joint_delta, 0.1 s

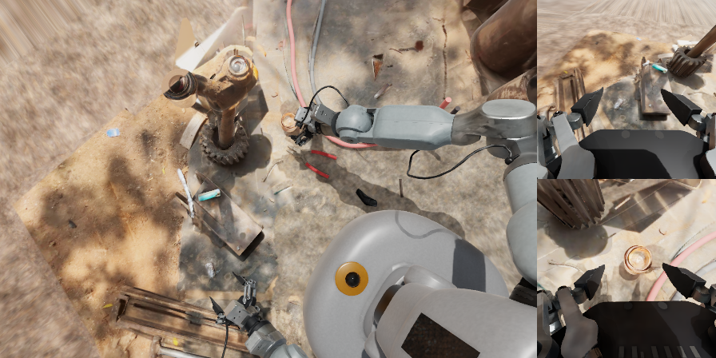R joints -44 44 -19 74 59 -25 9, 498 -331 87, 53 9 -84, 18 -98 0, 91. L joints 89 -74 -27 -115 -14 27 -2, 414 218 254, 80 -11 -59, -14 -99 -1, 92. Camera 419 -48 1307, 4 -6 -100, -84 -54 0

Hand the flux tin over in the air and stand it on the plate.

R516513494458488509474501
